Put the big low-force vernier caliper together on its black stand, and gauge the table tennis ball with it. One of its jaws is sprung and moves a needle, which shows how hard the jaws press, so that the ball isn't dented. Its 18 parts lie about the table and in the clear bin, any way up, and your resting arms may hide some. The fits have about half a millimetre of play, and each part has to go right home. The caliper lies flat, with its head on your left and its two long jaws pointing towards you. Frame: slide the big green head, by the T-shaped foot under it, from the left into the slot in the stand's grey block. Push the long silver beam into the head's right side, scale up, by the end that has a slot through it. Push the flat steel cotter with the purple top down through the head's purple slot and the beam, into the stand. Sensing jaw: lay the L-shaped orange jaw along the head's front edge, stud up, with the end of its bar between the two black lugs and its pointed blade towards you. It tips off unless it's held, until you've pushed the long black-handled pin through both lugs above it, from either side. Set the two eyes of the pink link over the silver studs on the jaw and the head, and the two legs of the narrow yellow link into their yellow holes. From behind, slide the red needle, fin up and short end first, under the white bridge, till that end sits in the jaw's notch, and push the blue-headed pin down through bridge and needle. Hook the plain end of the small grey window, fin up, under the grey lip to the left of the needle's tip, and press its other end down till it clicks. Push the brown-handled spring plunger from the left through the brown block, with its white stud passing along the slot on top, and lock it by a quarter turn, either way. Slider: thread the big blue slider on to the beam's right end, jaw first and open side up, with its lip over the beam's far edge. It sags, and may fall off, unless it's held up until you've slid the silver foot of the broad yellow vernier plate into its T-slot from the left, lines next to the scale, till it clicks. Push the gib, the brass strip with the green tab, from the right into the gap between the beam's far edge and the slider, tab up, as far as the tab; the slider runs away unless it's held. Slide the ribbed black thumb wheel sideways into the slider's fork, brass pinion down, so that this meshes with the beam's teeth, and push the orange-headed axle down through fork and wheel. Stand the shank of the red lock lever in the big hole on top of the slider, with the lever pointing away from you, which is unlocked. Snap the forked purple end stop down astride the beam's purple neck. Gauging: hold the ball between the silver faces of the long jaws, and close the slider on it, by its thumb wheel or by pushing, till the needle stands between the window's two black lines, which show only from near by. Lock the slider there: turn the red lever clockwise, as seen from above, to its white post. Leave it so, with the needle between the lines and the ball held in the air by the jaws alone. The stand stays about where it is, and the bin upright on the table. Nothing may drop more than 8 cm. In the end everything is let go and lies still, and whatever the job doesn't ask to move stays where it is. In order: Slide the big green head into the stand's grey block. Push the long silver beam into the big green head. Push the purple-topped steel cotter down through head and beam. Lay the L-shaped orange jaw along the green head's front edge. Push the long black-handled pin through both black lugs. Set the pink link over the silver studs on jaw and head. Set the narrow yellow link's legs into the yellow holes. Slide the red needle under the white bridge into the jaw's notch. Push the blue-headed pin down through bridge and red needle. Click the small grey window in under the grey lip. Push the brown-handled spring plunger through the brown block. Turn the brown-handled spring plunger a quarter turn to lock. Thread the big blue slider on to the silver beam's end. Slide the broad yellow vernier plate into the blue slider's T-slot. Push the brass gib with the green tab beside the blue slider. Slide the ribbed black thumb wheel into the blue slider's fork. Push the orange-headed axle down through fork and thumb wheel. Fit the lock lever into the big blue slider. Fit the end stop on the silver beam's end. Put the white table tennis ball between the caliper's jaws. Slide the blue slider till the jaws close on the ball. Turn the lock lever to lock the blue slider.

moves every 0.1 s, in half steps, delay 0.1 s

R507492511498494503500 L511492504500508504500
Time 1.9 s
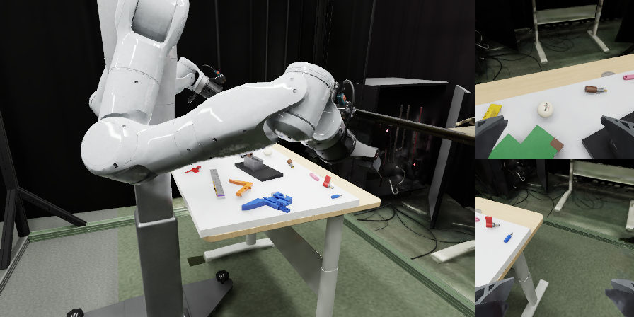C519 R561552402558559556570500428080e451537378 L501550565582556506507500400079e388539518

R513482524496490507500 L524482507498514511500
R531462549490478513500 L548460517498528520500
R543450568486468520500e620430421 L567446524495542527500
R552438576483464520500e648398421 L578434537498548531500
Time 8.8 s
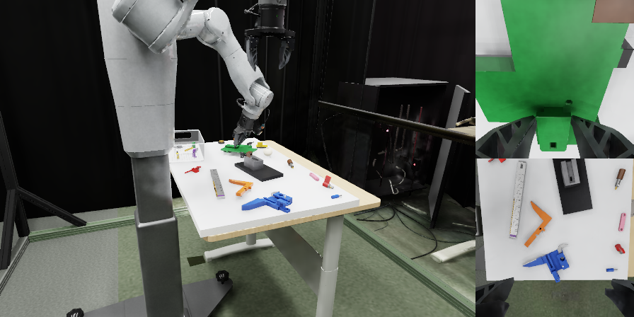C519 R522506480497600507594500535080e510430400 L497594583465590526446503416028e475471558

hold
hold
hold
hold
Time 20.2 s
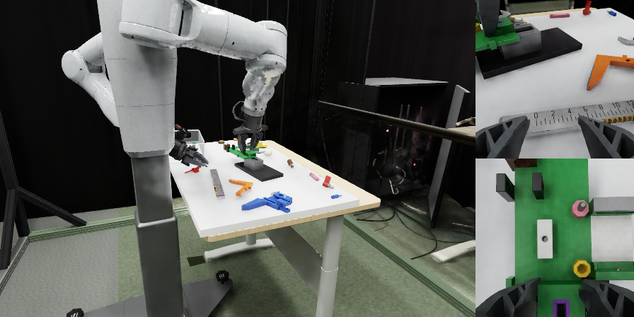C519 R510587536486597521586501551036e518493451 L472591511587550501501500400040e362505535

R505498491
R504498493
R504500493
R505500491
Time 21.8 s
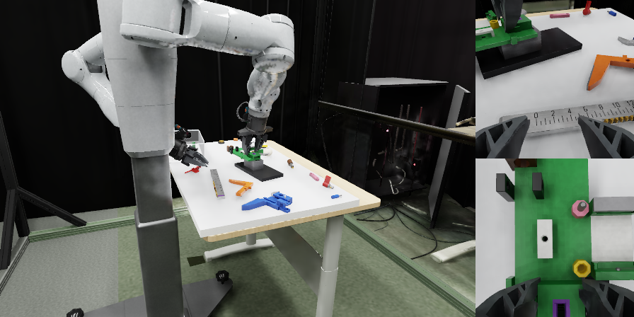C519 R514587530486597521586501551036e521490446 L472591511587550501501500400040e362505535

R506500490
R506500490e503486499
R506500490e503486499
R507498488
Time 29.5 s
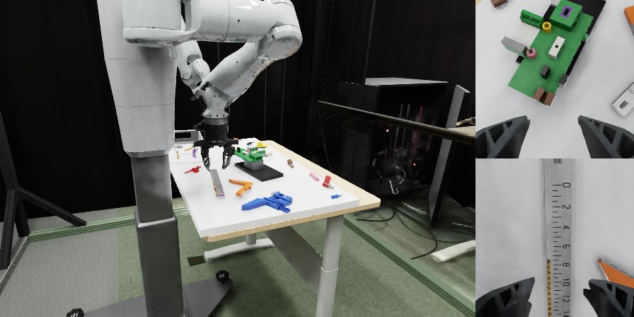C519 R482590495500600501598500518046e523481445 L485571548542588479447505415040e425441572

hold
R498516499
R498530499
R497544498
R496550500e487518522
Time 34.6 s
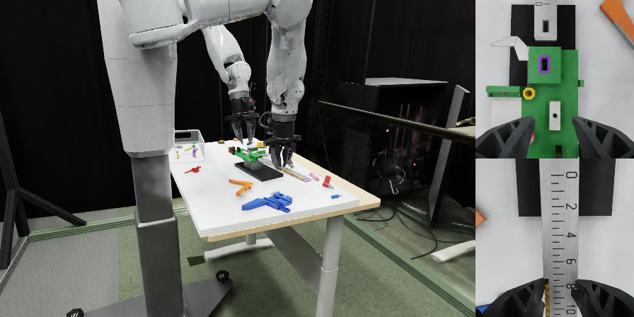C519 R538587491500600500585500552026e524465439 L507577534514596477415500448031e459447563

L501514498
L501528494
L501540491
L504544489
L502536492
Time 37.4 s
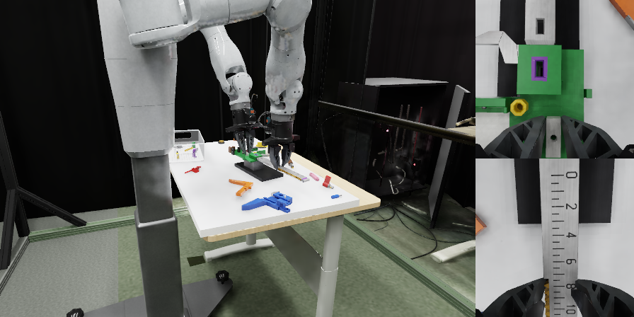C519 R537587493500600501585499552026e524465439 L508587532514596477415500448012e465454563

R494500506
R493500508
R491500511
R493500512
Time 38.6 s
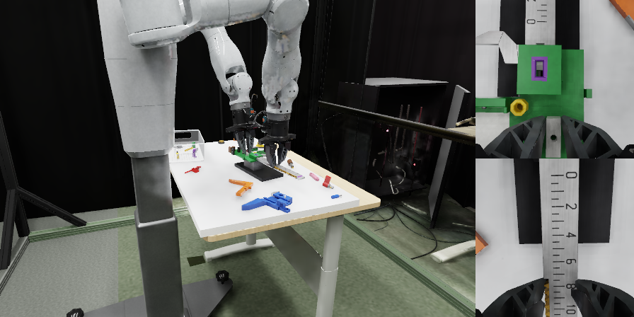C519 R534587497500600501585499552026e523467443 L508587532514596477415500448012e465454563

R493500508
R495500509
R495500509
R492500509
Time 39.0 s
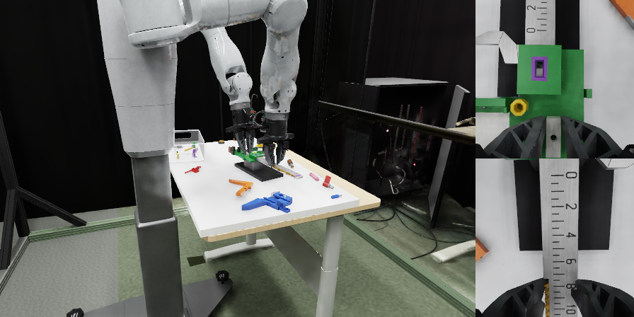C519 R533587499500600501585499552026e523467444 L508587532514596477415500448012e465454563

R494498506
R495500504
R496500507
R496500507
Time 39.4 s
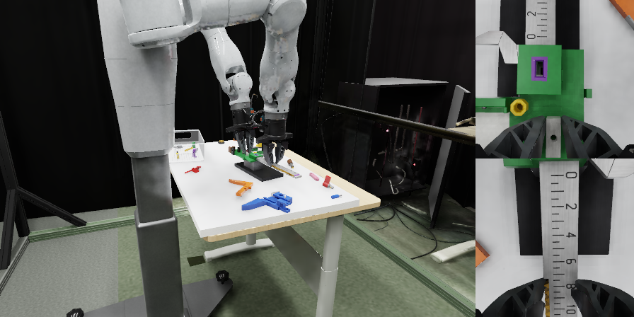C519 R532587500500600501585499552026e523467445 L508587532514596477415500448012e465454563

R495500504
R496500502
R496500502
R496500502
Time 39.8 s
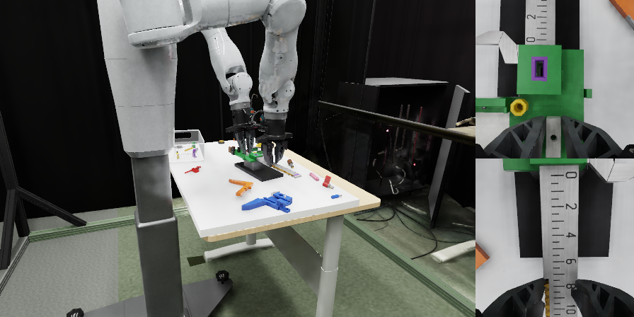C519 R532587500500600501586500552026e522467445 L508587532514596477415500448012e465454563

R496500502
R496500502
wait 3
R499500502500500500514 L500500500500500500514
R500500500
R501500498500500500512 L500500500500500500511
R503500495
R503500495
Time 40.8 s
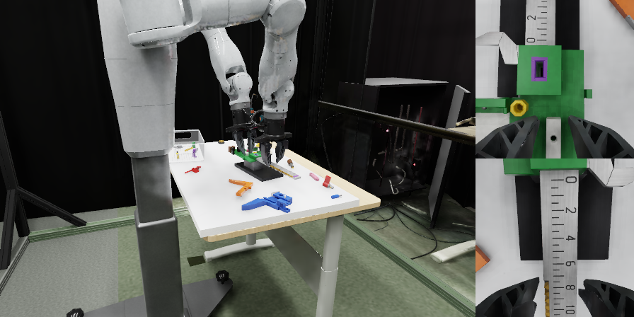C519 R532587501500600501586499552038e522467445 L508587532514596477415500448024e465454563

R502500497
R502500497
R503488495 L498484503
R503476495 L496470507
R502452485 L482444522504504498500
R498436473 L467428532509510496500
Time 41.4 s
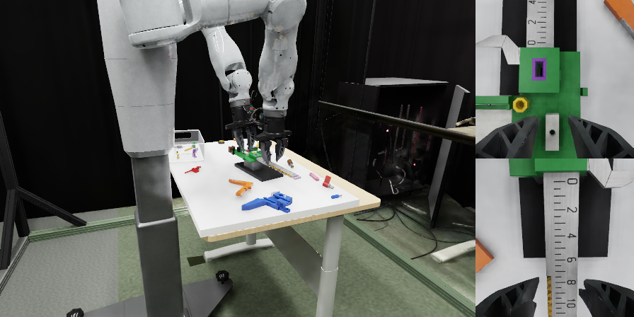C519 R531584500500600501586500552038e522465444 L507583533514596477414500449024e462450563

R497440466 L450436540515514495500
R496452460e507464450 L438450545517518494500
R498468468e507478462 L414472558523524493500
R498478480 L400484569527528493500
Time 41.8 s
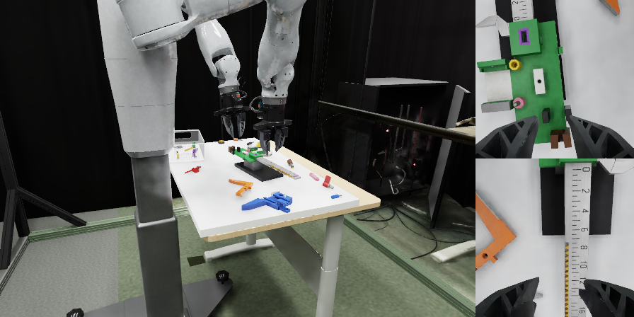C519 R529573493500600501586500552038e523456436 L495571544517598489407512464024e450436562

R502488489 L387494572528528496500
R504494493 L388496573530530497500
R503498495 L385500571531530500500
R502498497 L387500572529528501500
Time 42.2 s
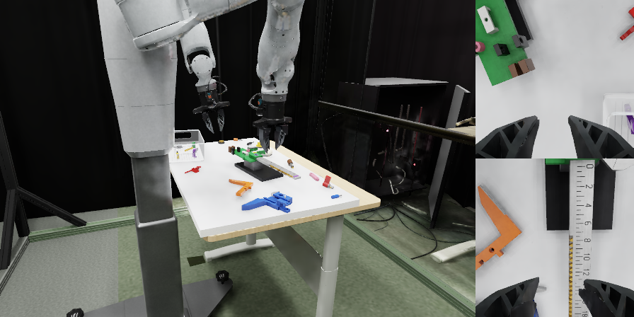C519 R529572492500600501586500552038e523455434 L476570556520598504403520488024e444430560

R504500498 L395512565526524504500
R504500498 L406522560524520503500
R503500495 L420542543519516504500
R502500497 L435558531513510505500
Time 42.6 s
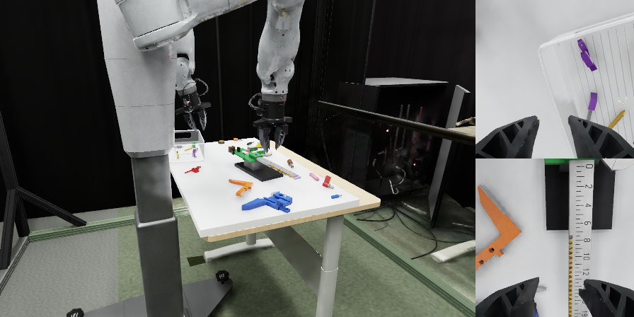C519 R529572492500600501586499552038e523455434 L458573570523596519403521511024e446432560

R502500497 L455566524510508503500
R503500495 L464568521508508502500
R503500495 L481550512503506502500
R502500497 L492534509
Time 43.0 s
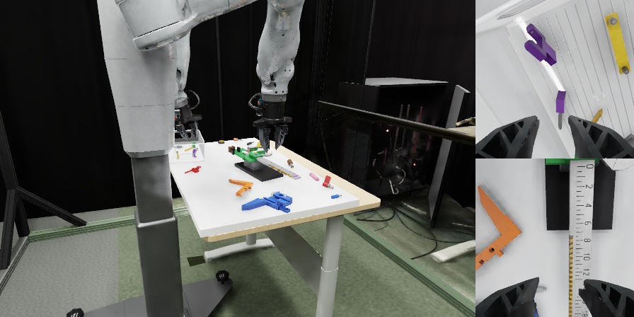C519 R529572492500600501586499552038e523455434 L449586574522594524403518518024e448446569

R502500497 L501516505
R503500495 L501504503
R503500495
R502500497
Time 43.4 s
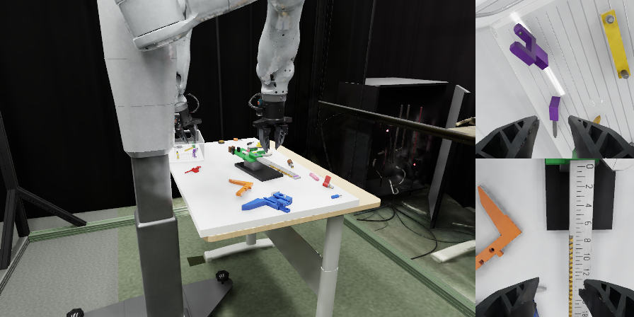C519 R529572492500600501586499552038e523455434 L449589575522595524403518519024e448450571

R502500497
R505500496
R503500495
R502500497
R502500497
R503500495
R503500495
R502500497
R502500497
R503500495
R503500495
R502500497
R502500497
R503500495
R503500495
R502500497
R502500497
R503500495
R503500495
R502500497
R502500497
R503500495 L501514505503502499500
R503500495 L504528512503506499500
R502500497 L505542510500506500500
R502500497 L507546511
R503500495 L506536506
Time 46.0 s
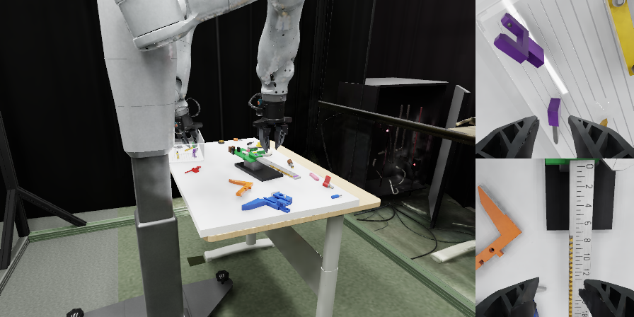C519 R529572492500600501586499552038e523455434 L450594578523594525404518522024e448455573

R503500495 L505524503
R502500497 L503512499500502500494
R502500497 L501506498500502500494
R503500495 L501502498500500500478
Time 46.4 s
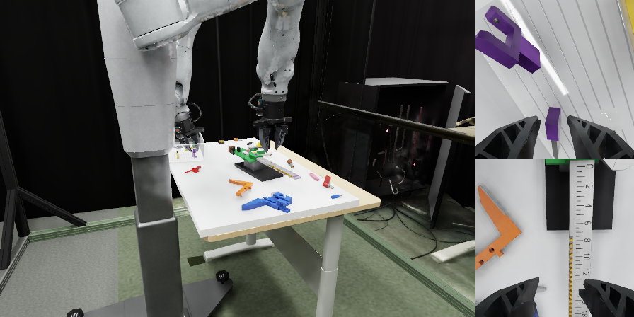C519 R529572492500600501586499552038e523455434 L451598579523594525404518523021e448459574

R503500495 L501500498500500500481
R502500497 L498500499500500500492
R502500497 L498500499500500500492
R503500495 L498500499500500500492
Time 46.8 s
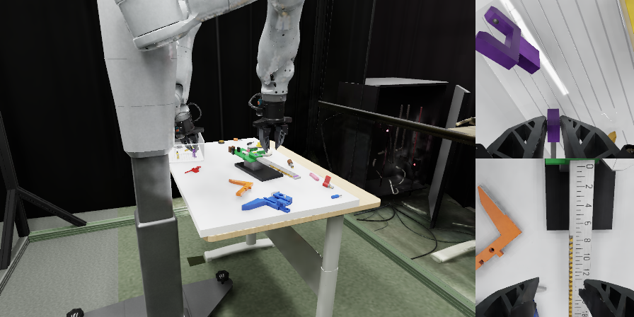C519 R529572492500600501586499552038e524455433 L451598579523594525404518523009e448459574

R503500495 L501500498
R502500497
R502500497
R503500495
R503500495
R502500497
R502500497
R503500495
R503500495
R502500497
R502500497
R503500495
R503500495
R502500497
R502500497
R503500495
R503500495
R502500497
R502500497
R503500495
R503500495
R502500497
R502500497
R503500495
R503500495
R503504499504492498500 L490498489
R502508504509484496500 L481496477
R501520505521466489500 L476480467496498500492
R501530510532452482500 L478464463494498499492
R491536507532448477500 L500428469490496497492
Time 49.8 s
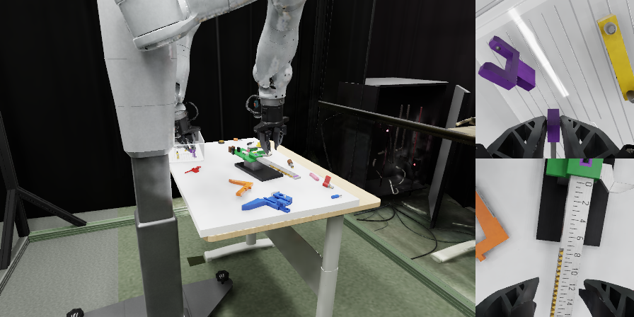C519 R530574496505599516573485567038e524455431 L448596573524594523404518523009e448456573

R491538507533446473500e513528466 L514400473487494495492
R487536502525454473500e513532475 L528396484488494493492
R489534496518466478500 L528406489487494495492
R493524496511478486500 L536420487484492492492
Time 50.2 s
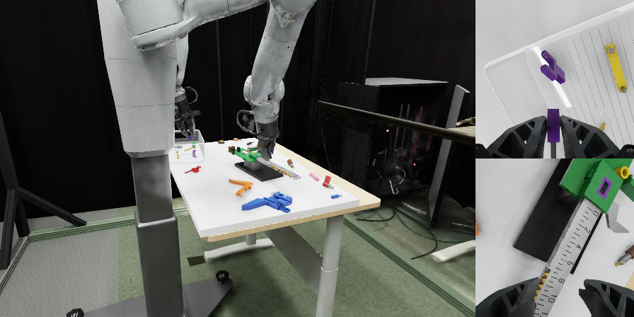C519 R529580500515590542539456581038e526459426 L451578567526596514404523517009e447438564

R497518493506488490500 L541430483482490491492
R499510495503494495500 L550448474476490490492
R498508492 L558460470471488490492
R501504494 L577476462462486489492
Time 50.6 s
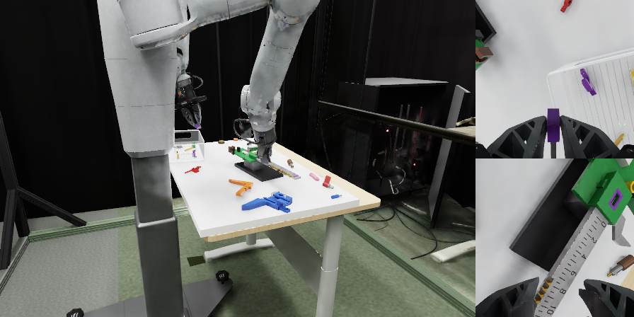C519 R528582501516586548529449581038e527461426 L459565561530595499405530505009e444425555

R501502494 L592488452453484488492
R502502492 L606496445444482488492
R501502494 L611498436439482489492
R504502493 L612498434437484492492
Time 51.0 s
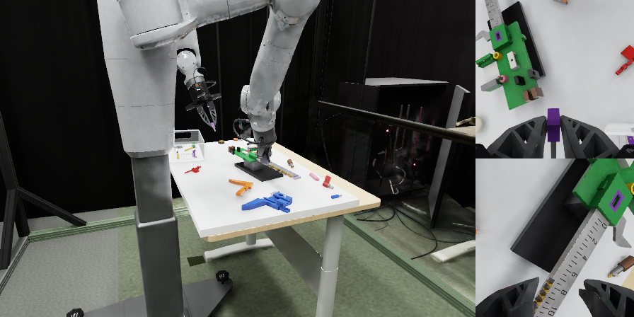C519 R528582501516586548529450581038e527461426 L481563547541584464409533475009e441431561

R503502495 L612498434437486497492
R503502495 L612500434436486499492
R504502493 L611502431436488499492
R504502493 L595508438443492501492e519616542
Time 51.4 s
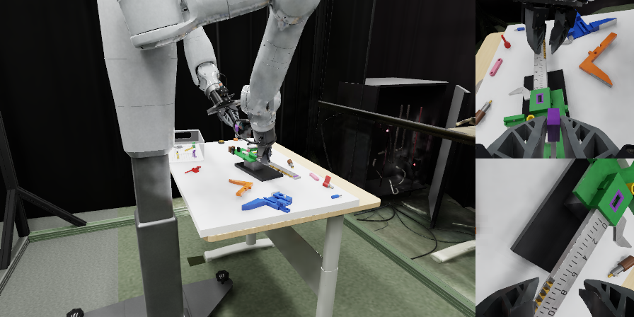C519 R528582501516586548529450581038e527462426 L501562534547562437413519454009e446445569

R503502495 L584510446450494502492e512618535
R503502495 L563520465462494501492
R503502495 L538538479478498498492
R503502495 L514540492492500502492e499564509
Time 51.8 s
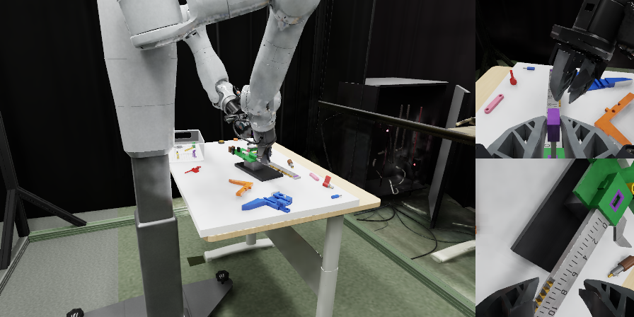C519 R528582501516586548529450581038e527462426 L517566524549539422415500447009e450466575

R503502495 L504532498e481546512
R503502495 L504512505
R502502497 L501504503
hold
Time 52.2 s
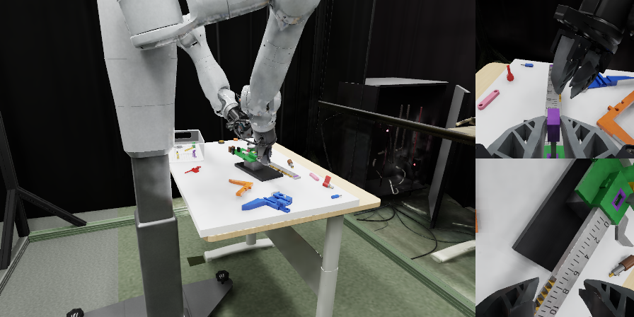C519 R528582500516586548529450581038e527462426 L517570523549539422415499447009e450473576

hold
hold
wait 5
L500504500496502495492
L498508499492502493492
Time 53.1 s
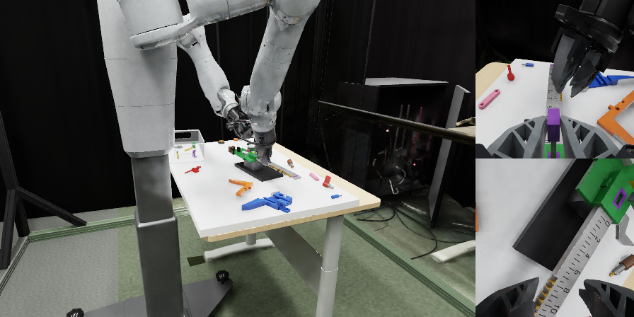C519 R528583500516586547529450582038e527462426 L517570524549538421415500447009e449474576

L497512501e481532508
L499510497e476526509
L504504500
L503506499
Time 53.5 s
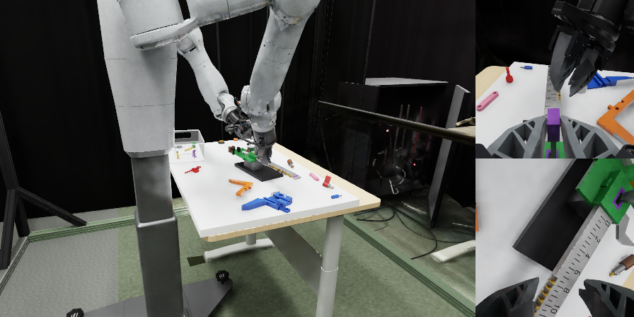C519 R528583500516586547529450582038e527462426 L517572524549535420415500448009e447479577

L502508501
L501508498e484520504
L501512498e481526505
L502516501
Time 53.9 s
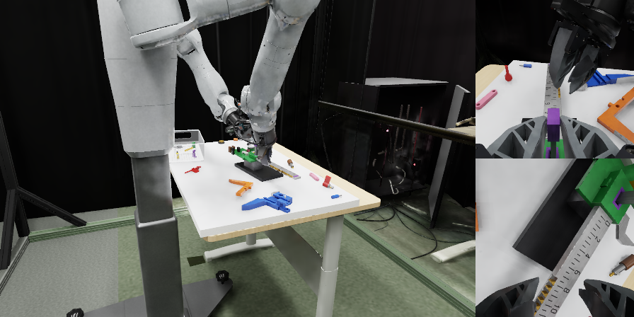C519 R528583500516586547529450582038e527462426 L517573524549535420414500448009e446481577

L501518498
L501520498
L501520498e497524498
L501520498e491526499
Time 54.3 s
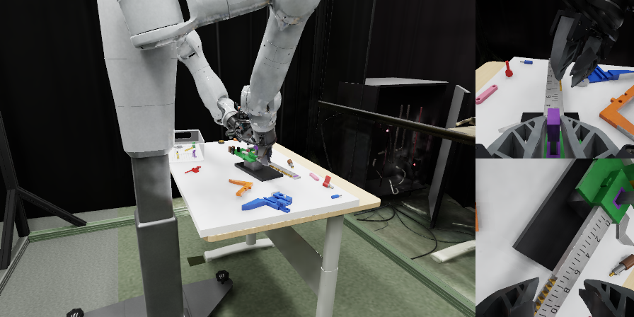C519 R528583500516586547529450582038e527462426 L517577524549535420415500448009e446485577

L501518498
L501518498
L501514498
L501512498
